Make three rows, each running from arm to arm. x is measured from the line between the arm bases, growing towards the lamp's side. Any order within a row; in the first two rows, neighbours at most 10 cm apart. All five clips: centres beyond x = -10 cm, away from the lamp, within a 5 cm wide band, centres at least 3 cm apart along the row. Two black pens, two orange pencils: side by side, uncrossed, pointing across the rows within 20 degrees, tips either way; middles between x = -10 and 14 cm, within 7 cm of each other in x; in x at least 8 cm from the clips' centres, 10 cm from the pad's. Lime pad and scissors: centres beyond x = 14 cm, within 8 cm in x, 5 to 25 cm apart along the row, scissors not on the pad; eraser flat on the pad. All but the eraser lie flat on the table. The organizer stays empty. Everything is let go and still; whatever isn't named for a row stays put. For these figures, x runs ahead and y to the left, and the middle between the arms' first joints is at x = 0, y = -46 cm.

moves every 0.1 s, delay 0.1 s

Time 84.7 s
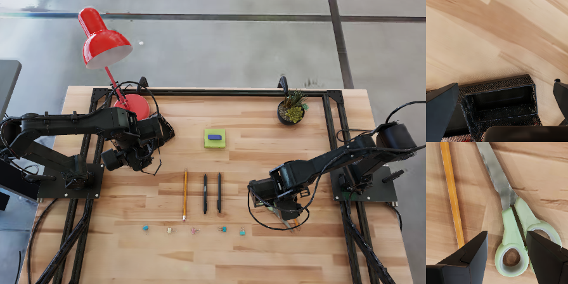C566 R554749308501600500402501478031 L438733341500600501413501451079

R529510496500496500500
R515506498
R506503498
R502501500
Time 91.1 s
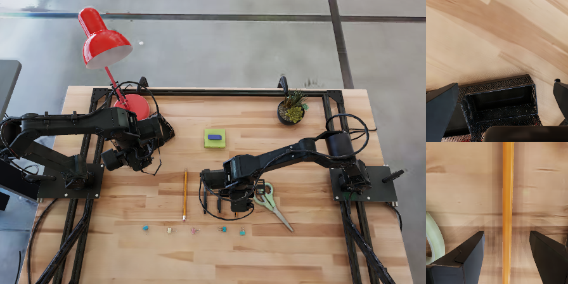C566 R519757316501600500400501501043 L438733341501600501413501451079

R500500500500500500511
hold
hold
hold
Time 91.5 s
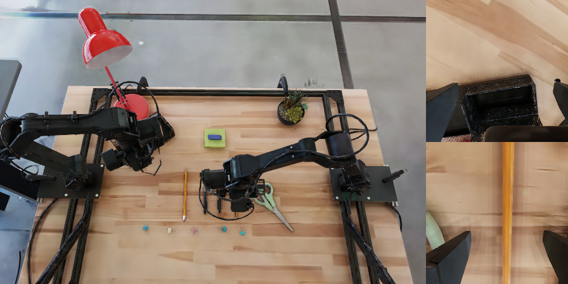C566 R519757316501600500400501501060 L438733341501600501413501451079

hold
R500497499
R499494501
R503488499500498501500
R508485499500496500500
R519487494500488500500
R530492490501482500500
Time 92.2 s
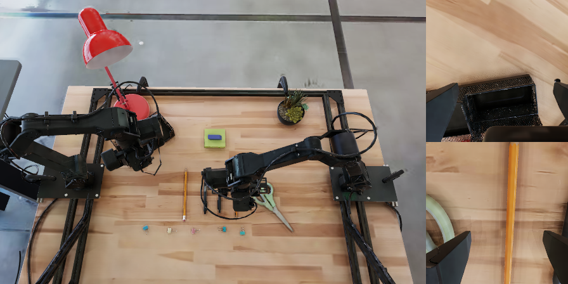C566 R522752315501600500400501496060 L438733341501600501413501451079

R540498487501476500500
R545501486501473500500
R545503486500473500500
R544504486501473500500
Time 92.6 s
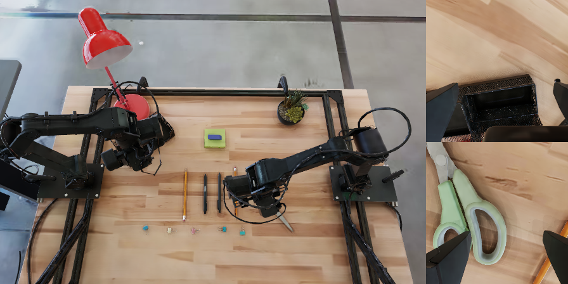C566 R537751310501600500407501463060 L438733341501600501413501451079

R534505490501480500500
R525504492500485500500
R513502497500493500500
R505501498500497500500
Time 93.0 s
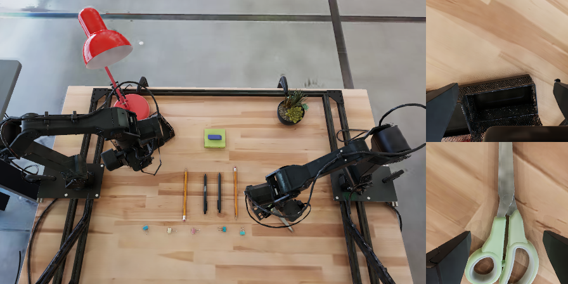C566 R550752306501600500419501441060 L438733341501600501413501451079

hold
hold
hold
R501501501
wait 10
R499507499500503500495
R496514497500507500495
R498514498500506500492
